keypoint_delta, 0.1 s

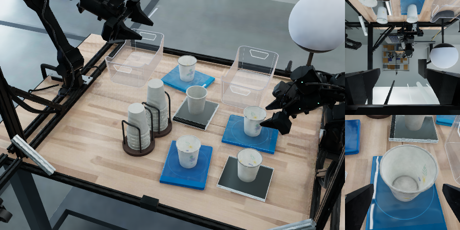R 295 822 928, -70 66 29, 38 0 93, 79. L -83 560 1005, 88 34 -32, 35 0 94, 79. Camera 917, 0 66 75, 100 0 0

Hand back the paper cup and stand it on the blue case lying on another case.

R515448495498499495501500503 L500500500501500504498500495
